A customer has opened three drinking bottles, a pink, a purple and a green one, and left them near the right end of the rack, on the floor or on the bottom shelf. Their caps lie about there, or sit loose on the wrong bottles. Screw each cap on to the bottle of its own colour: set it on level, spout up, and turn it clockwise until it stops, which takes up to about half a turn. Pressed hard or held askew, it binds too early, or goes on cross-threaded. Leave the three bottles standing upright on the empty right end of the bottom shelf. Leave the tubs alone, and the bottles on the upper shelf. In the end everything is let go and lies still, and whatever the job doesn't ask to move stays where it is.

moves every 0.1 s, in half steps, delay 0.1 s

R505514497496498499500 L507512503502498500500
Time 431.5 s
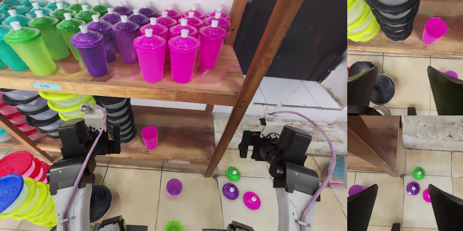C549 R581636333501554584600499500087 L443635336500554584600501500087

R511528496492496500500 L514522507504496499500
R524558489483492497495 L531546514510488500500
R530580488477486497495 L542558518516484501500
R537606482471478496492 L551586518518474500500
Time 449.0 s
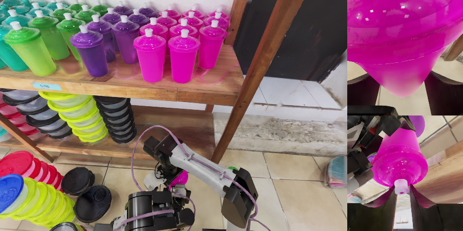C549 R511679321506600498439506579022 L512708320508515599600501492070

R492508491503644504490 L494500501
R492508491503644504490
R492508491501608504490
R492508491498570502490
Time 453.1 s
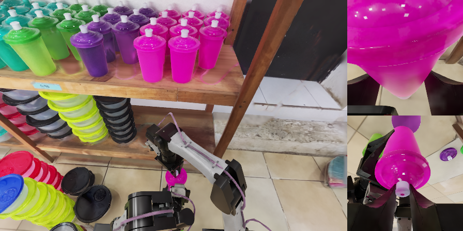C549 R510677319504600497570499572021 L511707320505513599600501495070

R504498501500496502490 L504506499
R508506498496498503490 L504506497
R508504498495484503490 L502506498
R509504496495470503490 L502506498
R508504498496448503490 L502504498
R508504498496426503490 L502504500
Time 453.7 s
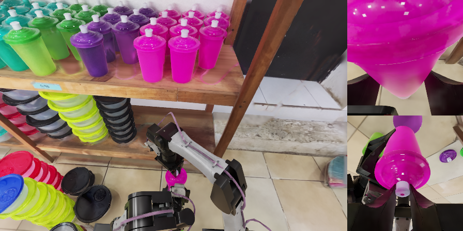C549 R511677319503600495563502578021 L512708320506515599600500494070

R509504496496414503490
R507504493496408503490 L494498501
R506504491496406503490 L494496501
R508510490494406501490 L494496501
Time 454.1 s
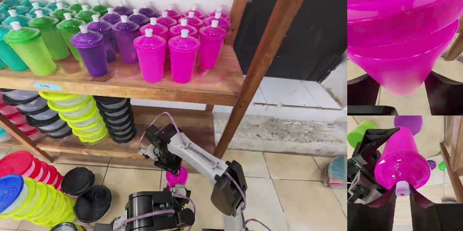C549 R510676320502600496526504596021 L512709320507516599600501492070

R511514492494432499490 L494496501
R511516492496458499490 L494498501
R508514490496478499490 L494498501
R510514488495488497490 L496498501
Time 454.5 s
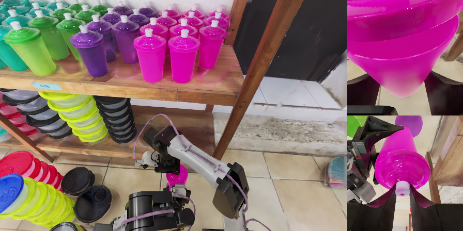C549 R511676321502600496501504600021 L512708320507515599600501493070

R509514486495492497490
R509514486495496497490
R506512489
R505512493
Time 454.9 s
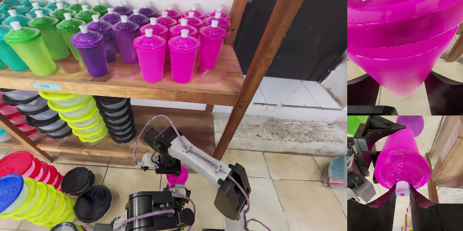C549 R511677320502600495497505600021 L512708320506515599600501493070

R505510497
R504506501
R503502504
R503502504
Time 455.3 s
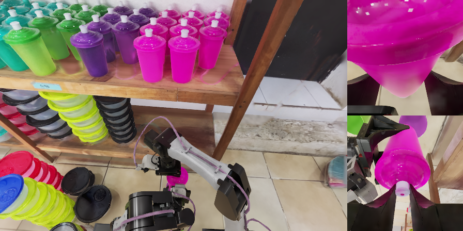C549 R511678319502600493497507600021 L512708320506515599600501493070

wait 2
R502504500503500504490
R502506500504500509490
R502504498505500513490
R503504495505500513490
R502504498502500510490
